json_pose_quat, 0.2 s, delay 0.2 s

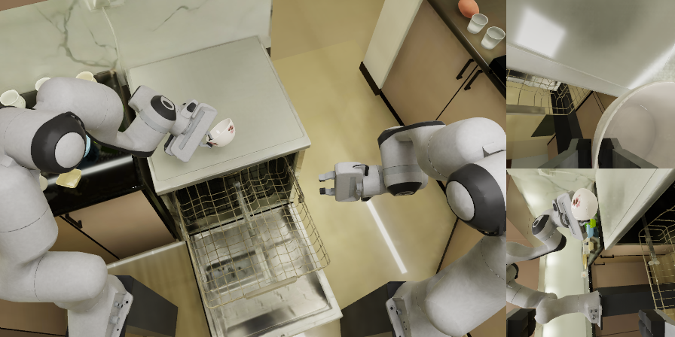R 315 -186 172, -4 98 -17, -2 -17 -98, 78. L 484 169 121, -19 -74 -65, 81 -50 33, 5. Camera -155 1 1207, 45 2 -89, 3 -100 -1
{"right": {"position": [0.315, -0.186, 0.172], "rotation": [0.643, -0.765, -0.006, 0.023], "gripper": 0.078}, "left": {"position": [0.484, 0.169, 0.121], "rotation": [0.323, 0.822, 0.385, -0.268], "gripper": 0.005}}

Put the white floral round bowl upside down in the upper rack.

{"right": {"position": [0.321, -0.068, 0.087], "rotation": [0.818, -0.575, -0.009, 0.017]}, "left": {"position": [0.375, 0.153, 0.151], "rotation": [0.346, 0.518, 0.613, -0.486], "gripper": 0.000}}
